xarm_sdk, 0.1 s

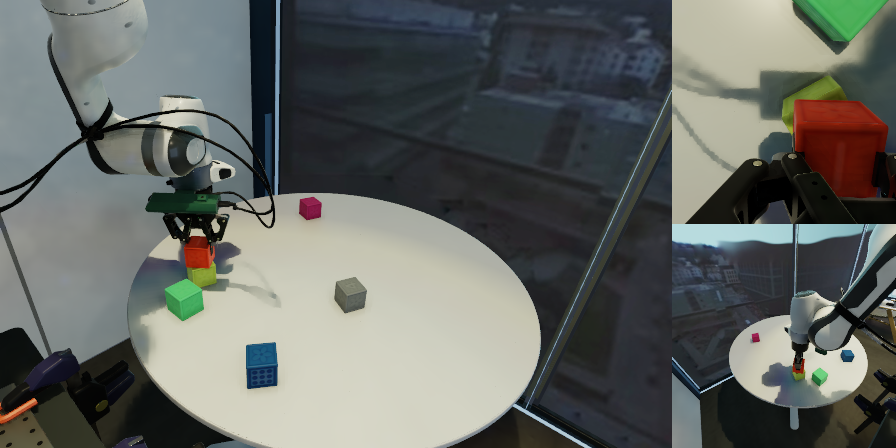R 528 234 83, 0 0 -100, -68 74 0, 45. Camera 123 -460 578, 70 54 -47, 64 -77 8
arm.set_servo_cartesian([527.8, 233.5, 82.9, 179.9, -0.1, -137.5])
arm.set_gripper_position(430)

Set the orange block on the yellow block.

arm.set_servo_cartesian([525.5, 232.6, 83.2, 179.9, -0.1, -137.6])
arm.set_gripper_position(46)
